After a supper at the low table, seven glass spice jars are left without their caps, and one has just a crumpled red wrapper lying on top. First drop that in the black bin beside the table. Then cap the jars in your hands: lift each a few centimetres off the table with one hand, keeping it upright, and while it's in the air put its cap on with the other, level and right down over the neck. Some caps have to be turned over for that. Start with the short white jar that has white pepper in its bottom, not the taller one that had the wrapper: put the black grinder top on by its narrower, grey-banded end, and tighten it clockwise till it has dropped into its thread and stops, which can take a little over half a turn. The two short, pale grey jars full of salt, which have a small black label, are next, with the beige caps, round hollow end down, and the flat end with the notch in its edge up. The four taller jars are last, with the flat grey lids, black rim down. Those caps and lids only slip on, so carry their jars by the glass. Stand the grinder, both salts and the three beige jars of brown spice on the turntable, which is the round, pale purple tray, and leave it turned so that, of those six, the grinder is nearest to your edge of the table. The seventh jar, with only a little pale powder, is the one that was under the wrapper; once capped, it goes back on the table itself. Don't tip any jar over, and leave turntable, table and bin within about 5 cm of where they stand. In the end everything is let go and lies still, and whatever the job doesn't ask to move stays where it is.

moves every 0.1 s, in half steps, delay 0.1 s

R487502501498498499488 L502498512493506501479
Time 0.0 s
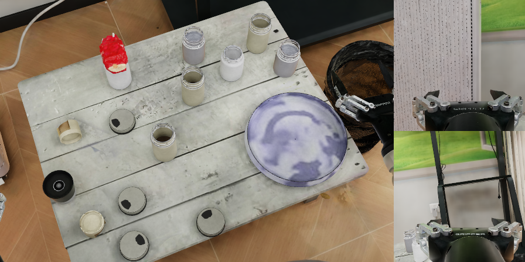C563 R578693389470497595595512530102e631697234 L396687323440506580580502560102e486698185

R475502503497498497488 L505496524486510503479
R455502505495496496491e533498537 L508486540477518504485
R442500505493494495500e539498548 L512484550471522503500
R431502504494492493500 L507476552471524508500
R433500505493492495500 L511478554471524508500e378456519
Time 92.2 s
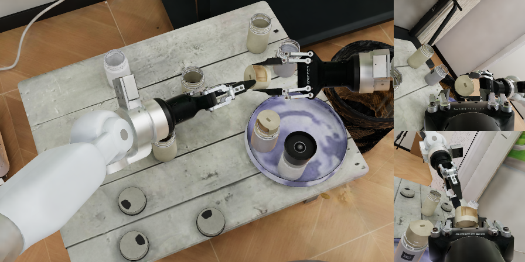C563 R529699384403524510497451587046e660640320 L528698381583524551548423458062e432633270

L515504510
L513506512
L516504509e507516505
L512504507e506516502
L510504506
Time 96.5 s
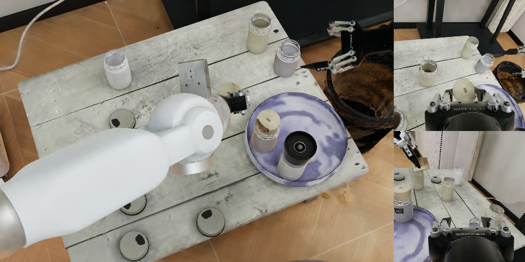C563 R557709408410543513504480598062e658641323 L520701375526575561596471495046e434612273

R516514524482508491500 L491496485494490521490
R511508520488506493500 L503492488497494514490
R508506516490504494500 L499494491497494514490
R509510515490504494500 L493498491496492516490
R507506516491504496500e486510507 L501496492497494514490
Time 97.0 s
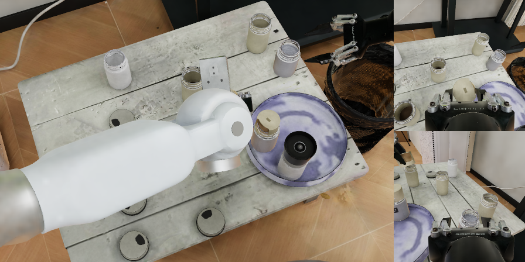C563 R560712412414550512508490599062e655641325 L517701372510580559599485504046e438608278

R506506511491504496500e489510506 L497498490497494512490
R506504513493504497500 L497498492497494512490
R506504511494502498500 L499498493497494512490e516504515
R506502513494502498500 L499498493497496512490e517506516
R506504511493504497500 L501498492496496509490
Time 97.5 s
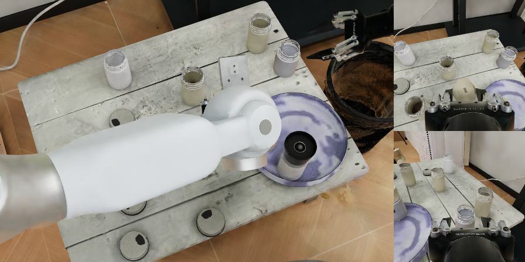C563 R562714415416553510510497599062e652642327 L514701370496582557599498510046e443606282

R501502507 L502500494498496506490
L504496502
L504498502
L504498500
L504498500
L504498500
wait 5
R494510498500500500510
R486520497500500500510
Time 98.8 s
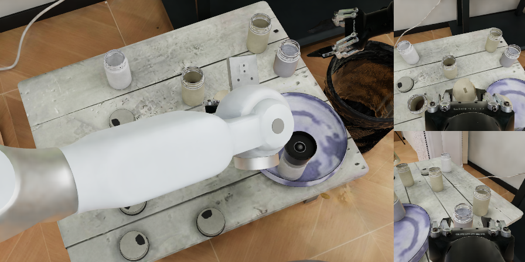C563 R562714416417555510512500599063e650643328 L514701369492583555599501513046e445606284

R476534495501500498508
R472540495
R483528495
R486524498
R488524504
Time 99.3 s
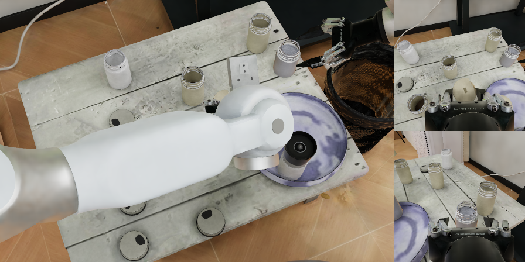C563 R557721415417555510512500599072e647645329 L514701369492583555599501512046e445606284

R487520501
R488518502
R490516503
R489516500
R491512501
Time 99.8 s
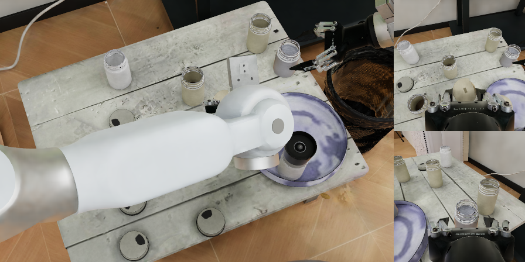C563 R554725416417555510512500599072e644648331 L514701369492583555599501512046e445606284

R490512503
R493510501
R493510501
R492510503
R495508502
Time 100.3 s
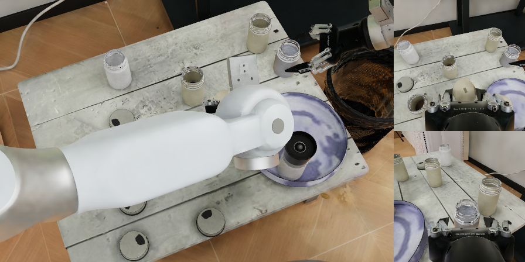C563 R551727416417555510512500599072e642649331 L514701369492583555599501513046e445606284

R500504500
hold
hold
hold
hold
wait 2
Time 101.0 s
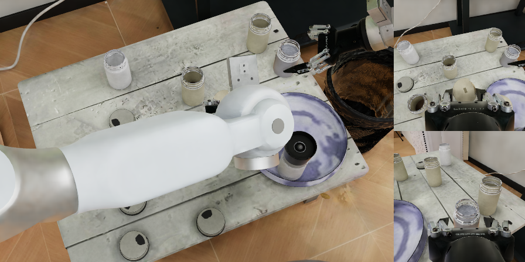C563 R551728416417555510512499599072e642649331 L514701369492583555599501513046e445606284

hold
R500500500500498500460
R500500500500498500460
R499500502500500500460
R497498501500500500460
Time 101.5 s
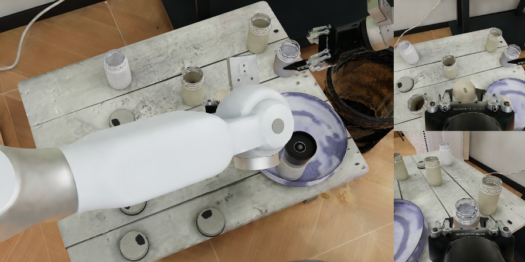C563 R551728416417555510511499599053e642649331 L514701369492583555599501513046e445606284

R497484501500500500460
R498470499499500502460
R481444488499498502490
R466424478
R440416461503492503490
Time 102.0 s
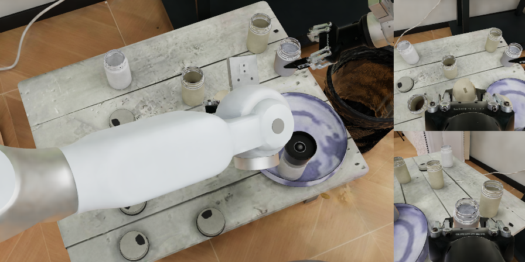C563 R550723414418556509512501599053e644647331 L514701369492583555599501513046e445606284

R429420447503490503490
R434450450501486503490
R444472458501484503490
R452494465502488501490e488514504
R450498463501490503490e488518502
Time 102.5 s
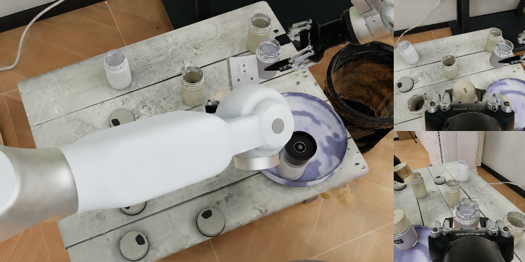C563 R536712403417556502502500600053e647643331 L514701369492583555599501513046e445606284

R447498461500490504490
R450498464499492502490
R450498463499492502490
R451502461502490501490
R451504461500490500490
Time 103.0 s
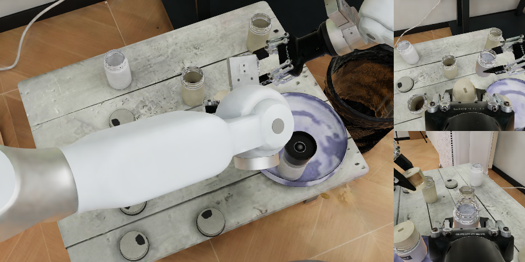C563 R525713394417556496495500600053e643646332 L514701369492583555599501513046e445606284

R453502462499492502490
R468498478
R475500481500496500490
R475502481500496500490
R475498481e489514500
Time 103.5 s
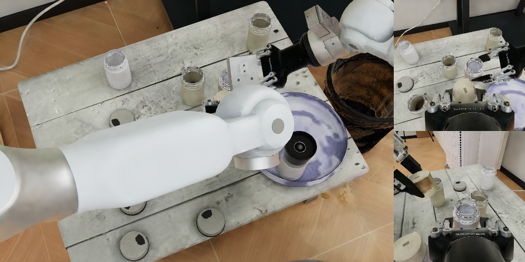C563 R517715387418556492490500600053e640648333 L514701369492583555599501513046e445606284

R480496485499496502490
R481494488
R480492490501496503490
R484494491
R484494491
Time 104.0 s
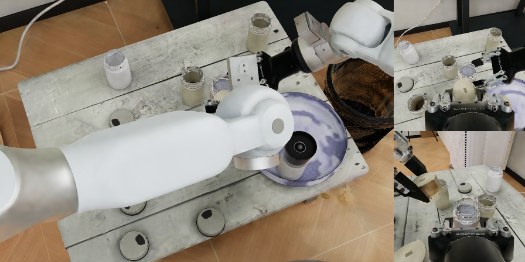C563 R513716384418556489487500599053e638650333 L514701369492583555599501513046e445606284

R486494492
R486496492499496502490
R486496492
R491496496
R496494500
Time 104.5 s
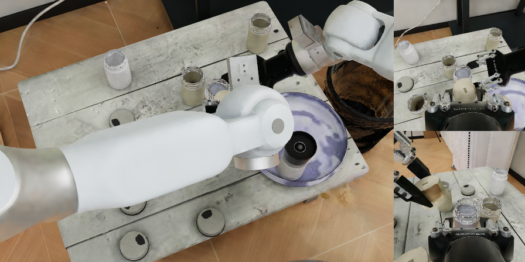C563 R510716382418555488485500599053e637650334 L514701369492583555599501513046e445606284

R497494501
R497494501
R497494501
R497494501
R497496501
R497496501
R498496499
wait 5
L498502516502500501490
L494504532504500502490
L491508539
L489510539504500502490e502526505
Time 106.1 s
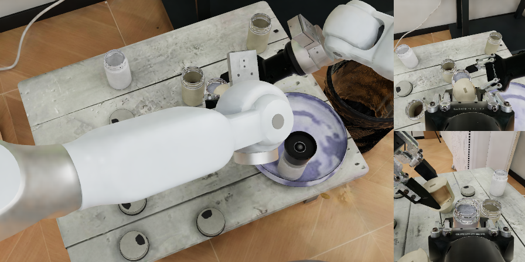C563 R510715382417555488485500599053e637650334 L514701373492582557599501512046e446607285

L488508540e500530504
L489510537503500499490
L492510525
L497516507
L498518504
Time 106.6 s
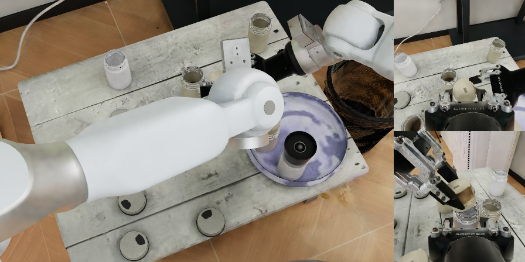C563 R510715382417555488485500599053e637650334 L512702381492580559599501512046e447611286

L497514507e501524503
L496510509e499524502
L499508508
L494504509
L497506507
